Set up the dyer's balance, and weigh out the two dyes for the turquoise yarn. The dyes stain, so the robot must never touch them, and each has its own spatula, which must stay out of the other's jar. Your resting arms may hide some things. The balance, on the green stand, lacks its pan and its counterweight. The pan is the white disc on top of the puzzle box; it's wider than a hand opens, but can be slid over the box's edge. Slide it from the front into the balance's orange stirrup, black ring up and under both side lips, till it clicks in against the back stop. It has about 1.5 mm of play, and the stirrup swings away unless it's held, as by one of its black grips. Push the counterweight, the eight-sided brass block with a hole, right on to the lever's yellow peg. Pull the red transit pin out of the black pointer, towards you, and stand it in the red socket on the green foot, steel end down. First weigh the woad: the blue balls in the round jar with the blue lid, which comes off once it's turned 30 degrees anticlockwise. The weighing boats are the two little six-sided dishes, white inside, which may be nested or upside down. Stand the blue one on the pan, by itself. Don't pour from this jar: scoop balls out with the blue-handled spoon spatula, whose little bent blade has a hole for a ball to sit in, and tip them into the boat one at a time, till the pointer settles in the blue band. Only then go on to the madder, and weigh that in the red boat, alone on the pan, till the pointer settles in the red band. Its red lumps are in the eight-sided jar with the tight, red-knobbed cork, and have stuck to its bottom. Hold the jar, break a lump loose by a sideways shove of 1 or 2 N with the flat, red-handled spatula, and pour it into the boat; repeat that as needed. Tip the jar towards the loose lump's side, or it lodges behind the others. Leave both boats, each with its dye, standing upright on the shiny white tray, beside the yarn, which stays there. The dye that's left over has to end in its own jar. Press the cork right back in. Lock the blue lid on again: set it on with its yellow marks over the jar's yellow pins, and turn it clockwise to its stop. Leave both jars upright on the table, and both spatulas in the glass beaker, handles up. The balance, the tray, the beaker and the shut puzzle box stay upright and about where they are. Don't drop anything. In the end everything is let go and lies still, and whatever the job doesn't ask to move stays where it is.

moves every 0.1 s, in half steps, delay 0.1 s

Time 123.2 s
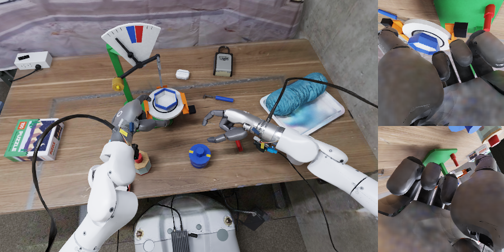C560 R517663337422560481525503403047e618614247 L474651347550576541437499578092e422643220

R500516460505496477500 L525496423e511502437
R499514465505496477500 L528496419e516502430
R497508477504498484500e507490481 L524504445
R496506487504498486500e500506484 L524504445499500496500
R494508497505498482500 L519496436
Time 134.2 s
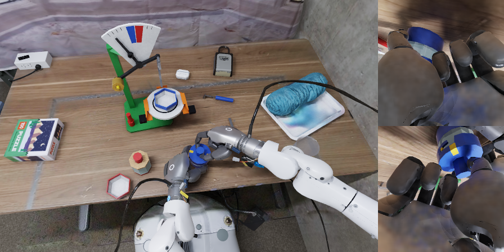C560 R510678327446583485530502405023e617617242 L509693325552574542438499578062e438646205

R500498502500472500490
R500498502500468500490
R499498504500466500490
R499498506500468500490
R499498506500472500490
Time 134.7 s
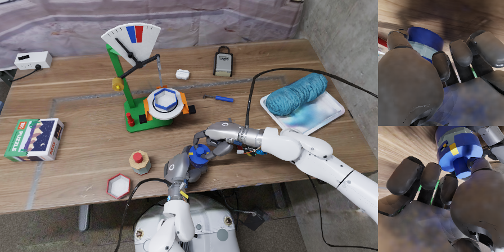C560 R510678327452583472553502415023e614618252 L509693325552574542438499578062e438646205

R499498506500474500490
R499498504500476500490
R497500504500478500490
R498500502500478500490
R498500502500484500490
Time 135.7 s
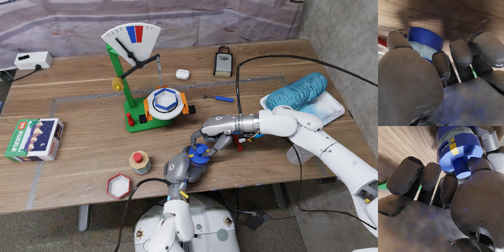C560 R510678328461583460574502433023e605620268 L508693325552574542438499578062e438646205

R500496502
R500492502
R500484502
R500476500
R500468502
R500466502
R505456505
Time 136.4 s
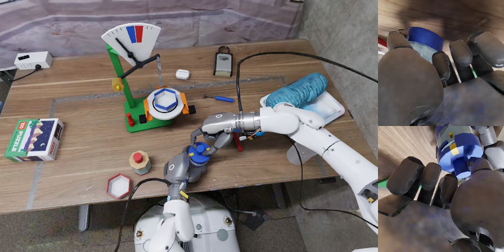C560 R510674328462583460574501433023e606619268 L508693325552574542438499578062e438646205

R511448506
R536458519502504500490
R556472530502508500490
R566482534500510500490
R568490534500510500490
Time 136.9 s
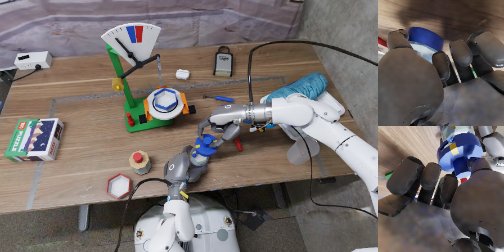C560 R517665331459583461572503430023e610614268 L508693325552574542438499578062e438646205

R570492536500512498490
R571494540500512498490
R543494524500508500490
R529506537500512498490
R527512554500520500490
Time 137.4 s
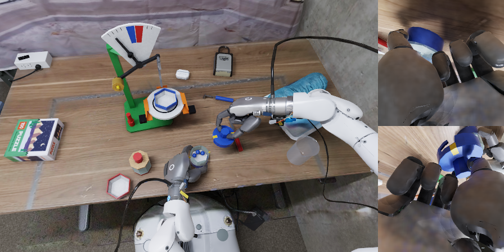C560 R531665339457583465566502425023e613611268 L508693325552574542438499578062e438646205

R530518559500522500490
R506524555500522500490
R484534554500524498490
R480530540500518500490
R465528521500512500490
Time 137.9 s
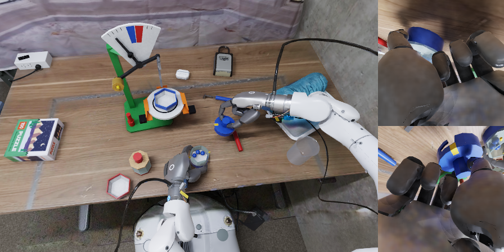C560 R533671353452583473550502413023e610614268 L508693325552574542438499578062e438646205

R447530519500512500490
R438532511498510500490
R443534506498508500490
R451532505500506500490
R459528504500504502490
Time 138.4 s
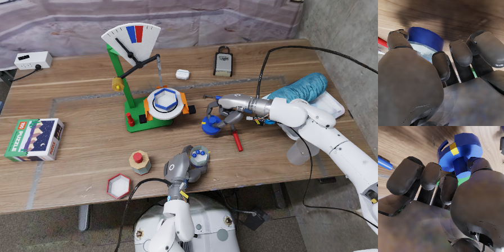C560 R521679358450584478541501409023e606619268 L508693325552574542438499578062e438646205

R474518500
R486518502500502500490
R491518505
R490520503500502500490
R492516501
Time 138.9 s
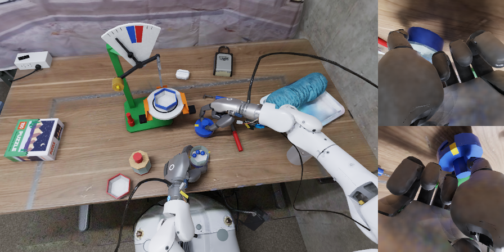C560 R516684358449583479539501408023e602623268 L508693325552574542438499578062e438646205

R496512501
R500512502
R502514502
R500514500
R500510500
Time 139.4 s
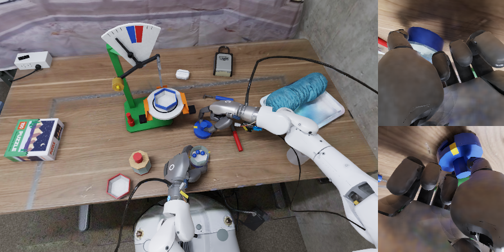C560 R515688358449583479539501408023e601624268 L508693325552574542438499578062e438646205

R500504500500500500508
hold
R500502500500500500523
R500502500500500500523
R500502500500500500513
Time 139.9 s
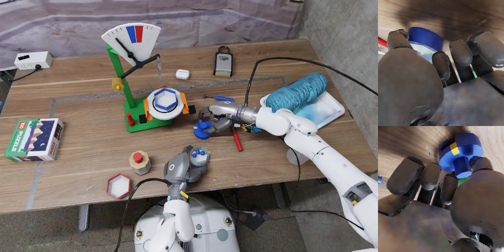C560 R515689358448583480539501408034e600624269 L509693325552574542438499578062e438646205

hold
hold
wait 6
R508490501
R514482504
R525462510
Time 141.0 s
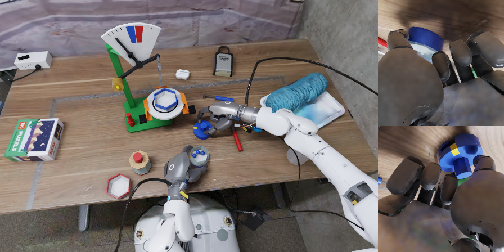C560 R515688358449583479539501408041e600624269 L509693325552574542438499578062e438646205

R533450513
R537458538500512500500
R538476558500520500500
R528490546500518500500
R527498548500520500500
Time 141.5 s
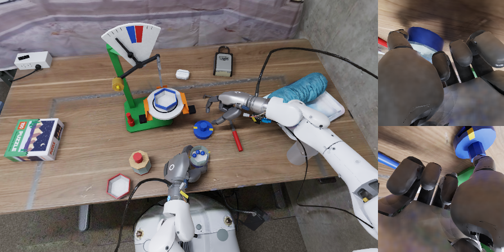C560 R523680366447583483532501405041e603621269 L509693325552574542438499578062e438646205

R528502559500524500500
R530506559500526500500
R536508560500526500490
R540506562500526502490
R542508559500526500500
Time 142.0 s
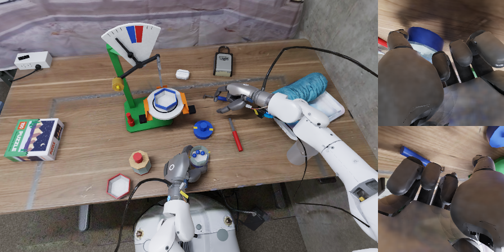C560 R531682380445583494512501401036e602622269 L509693325552574542438499578062e438646205

R539504552500524500500
R534502541500520500500
R529504535500518500500
R524502528500514500500
R519502521500510502500
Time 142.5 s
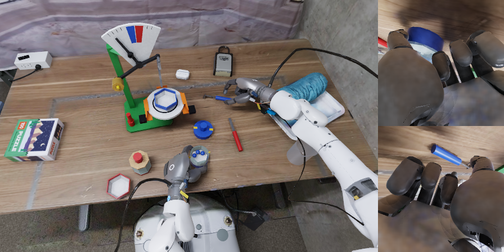C560 R539684390445584504494500400033e600623270 L509693325552574542438499578062e438646205

R516500516502508500500
R514500516502508500500
R510500512500506500500
R509502509498506500500
R512500512500506500500
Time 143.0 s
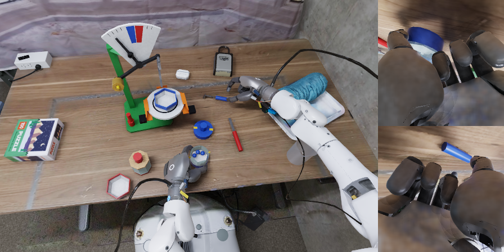C560 R542684394445583508487501401033e599624270 L509693325552574542438499578062e438646205

R510498514500506500500
R509498509
R505498507
R504498503
R500498502
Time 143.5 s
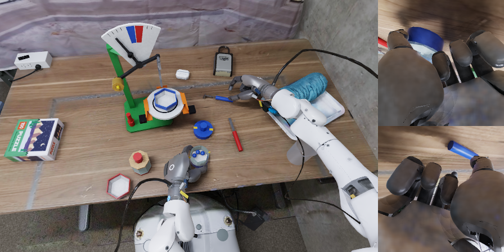C560 R544684396446584509484500401033e599624271 L509693325552574542438499578062e438646205

R500500500
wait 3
R498504502
R496508501
R492510503
R490512503502500502500
R490512503
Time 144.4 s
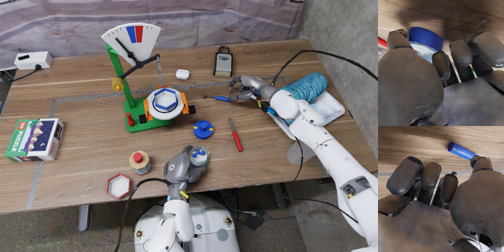C560 R543686396446583509484501401033e598624271 L509693325552574542438499578062e438646205

R492516501
R494512501
R494512501
R493512503
R492514503
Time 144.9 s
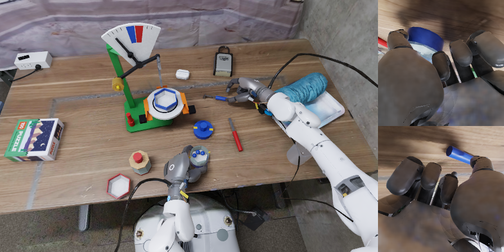C560 R542689396445583510484501401033e596625272 L509693325552574542438499578062e438646205

R492514501
R494508501
R496510499
R498512502
R498516500
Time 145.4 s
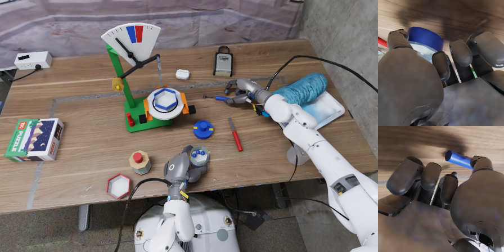C560 R541692397445583510484501401033e594626273 L509693325552574542438499578062e438646205

R498514500
R498512500
R500512500
R500510500
R500506500
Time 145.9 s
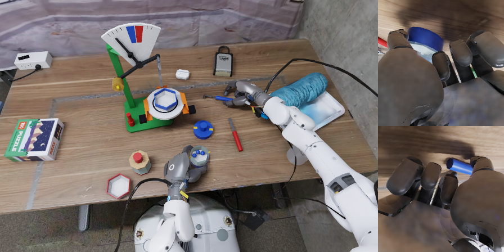C560 R541695397445583510484501401033e592626274 L509693325552574542438499578062e438646205

hold
R500500500
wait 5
R500502500500500500486
R500504500500500500486
R500506500500500500485
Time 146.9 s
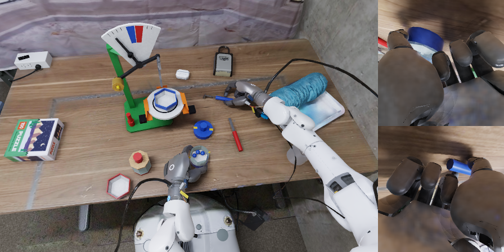C560 R540695397445583510484501401021e592626275 L509693325552574542438499578062e438646205

R502508500500500500492
R502508498500500500490
R502510498500500500490
R503508496498500500490
R501510496
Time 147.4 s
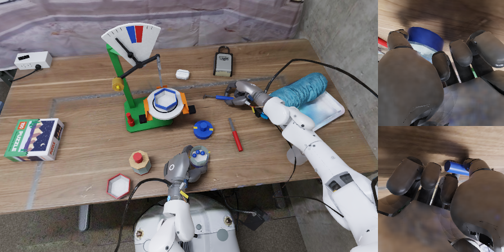C560 R540695397444582510484502401013e591626275 L509693325552574542438499578062e438646205

R501508496
R503508496
R503508494
R501508494
R501508496
R501508496
R503508494
R503508494
R501508496
R501508496
R503508494
R503508494
R501508496
R501508496
R503508494
R503508494
R501508496
R501508496
R503508494
R503508494
R501508496
R501508496
R503508494
R503508494
R501508496
R501500496 L500500500500500500514
R503490494 L500500500500500500505
